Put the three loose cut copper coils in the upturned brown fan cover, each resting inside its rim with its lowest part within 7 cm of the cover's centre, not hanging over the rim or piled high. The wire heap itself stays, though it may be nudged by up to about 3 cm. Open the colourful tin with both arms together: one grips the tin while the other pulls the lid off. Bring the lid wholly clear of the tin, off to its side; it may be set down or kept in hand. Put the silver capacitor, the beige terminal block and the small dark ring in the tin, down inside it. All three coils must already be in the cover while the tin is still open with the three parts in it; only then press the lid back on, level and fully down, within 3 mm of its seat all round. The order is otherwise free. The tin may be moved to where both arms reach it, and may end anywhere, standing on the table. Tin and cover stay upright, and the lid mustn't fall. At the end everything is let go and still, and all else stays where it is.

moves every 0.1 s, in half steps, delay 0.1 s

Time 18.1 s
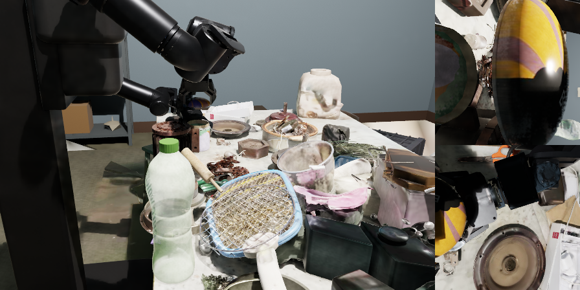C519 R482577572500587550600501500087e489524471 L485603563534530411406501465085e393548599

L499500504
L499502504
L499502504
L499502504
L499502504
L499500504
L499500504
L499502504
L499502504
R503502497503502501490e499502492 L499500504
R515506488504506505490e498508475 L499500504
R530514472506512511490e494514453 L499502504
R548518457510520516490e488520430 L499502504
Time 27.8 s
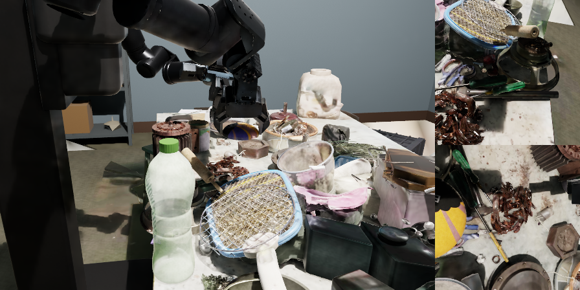C519 R514568465500586550600500500087e452486390 L502575510499573431481567571106e441543598

L518516498545552452500e584446491
L520514510537542461500e566452494
L520510514530530470500e547462496
L512504511517518483500e528476496
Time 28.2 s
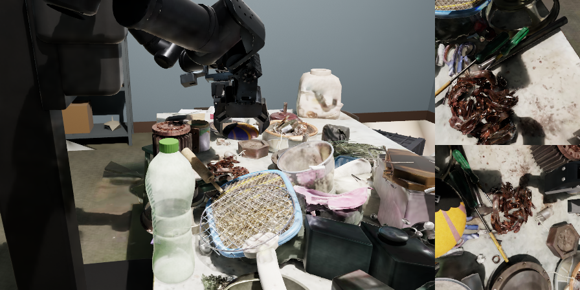C519 R514568465500586550600500500087e452486390 L506579510506590456526541587106e457534596

L503498501506510494500e512490498
L499496498
L499496496
L499496496
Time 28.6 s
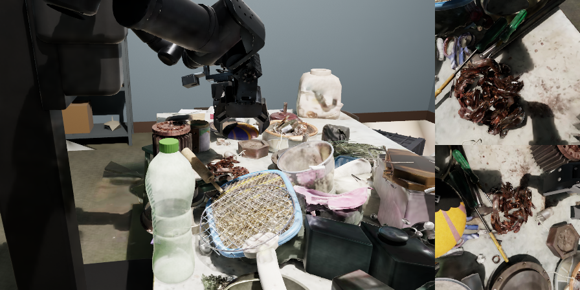C519 R514568465500586550600500500087e452486390 L507580511509592461533535588106e460531596

L497496497
L497496497
L497498497
L497498497
L497498497
L497498497
L497496497
L497496497
L497498497
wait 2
L500510494500500500494
L500520489500500500494
L500526487498500501488
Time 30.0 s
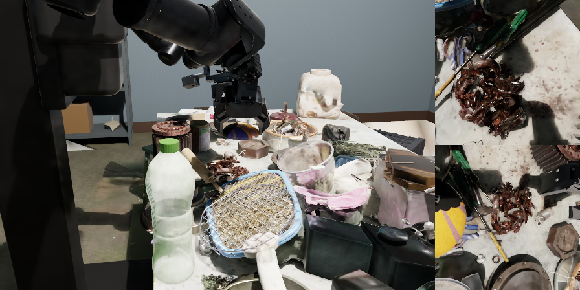C519 R514568465500586550600500500087e452486390 L508581510509591461533535588104e460532595

L500526487498500501488
L498528488501500502488
L497518491501500502488e508492499
L499518490500500500488e510490503
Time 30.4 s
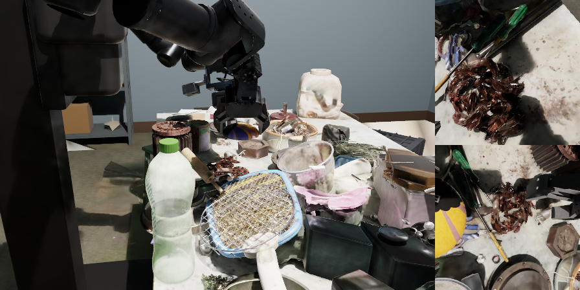C519 R514568465500586550600500500087e452486390 L508586508508591460533535588089e460532593

L504522494502500499488
L504528492500500500488
L502526489500500500488
L500526487501500502488
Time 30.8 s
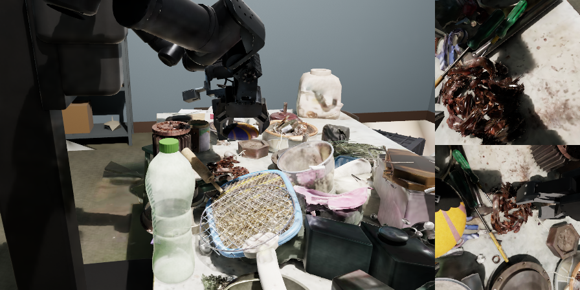C519 R514568465500586550600500500087e452486390 L508591506509591460533535588073e461532592

L499518490500500500488
L501518491500500500488
L500522489498500501488e509492497
L502526489500498500488e511490496
